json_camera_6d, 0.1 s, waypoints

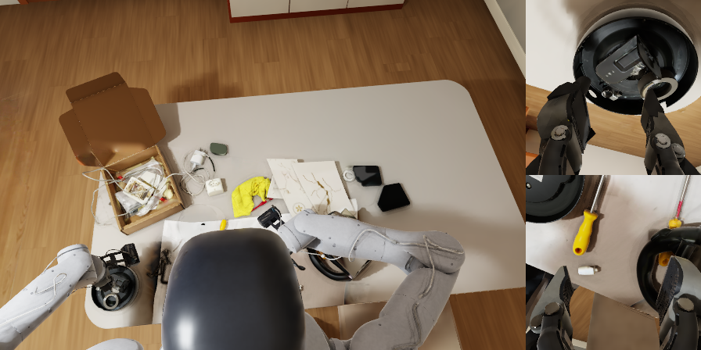R 90 225 1082, -4 35 94, 78 -58 25, 80. L -494 335 1100, -4 39 92, 45 83 -33, 42. Camera 1225, -2 -41 -91
{"right": {"position": [0.090, 0.225, 1.082], "rotation": [-0.628, -0.737, 0.250, 0.777, -0.579, 0.246], "gripper": 0.080}, "left": {"position": [-0.494, 0.335, 1.100], "rotation": [0.893, -0.398, 0.209, 0.447, 0.833, -0.327], "gripper": 0.042}}

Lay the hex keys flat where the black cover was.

{"right": {"position": [0.090, 0.225, 1.082], "rotation": [-0.628, -0.737, 0.251, 0.778, -0.579, 0.246], "gripper": 0.080}, "left": {"position": [-0.461, 0.323, 1.100], "rotation": [0.751, -0.620, 0.226, 0.660, 0.698, -0.278], "gripper": 0.046}}
